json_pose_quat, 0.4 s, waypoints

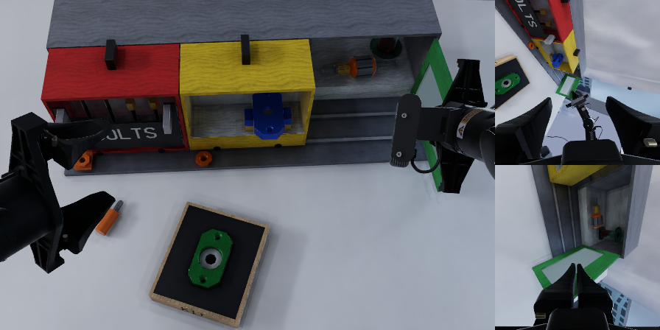R 393 -235 158, 64 2 -76, 76 -6 64, 2. L 235 161 309, 71 -58 -39, 40 -13 91, 81. Camera -9 17 755, 48 0 -88, 1 -100 0
{"right": {"position": [0.393, -0.235, 0.158], "rotation": [0.227, 0.681, 0.647, 0.258], "gripper": 0.002}, "left": {"position": [0.235, 0.161, 0.309], "rotation": [0.516, 0.724, 0.414, 0.196], "gripper": 0.081}}

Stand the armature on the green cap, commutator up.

{"right": {"position": [0.468, -0.198, 0.118], "rotation": [0.264, 0.606, 0.659, 0.359], "gripper": 0.016}, "left": {"gripper": 0.080}}
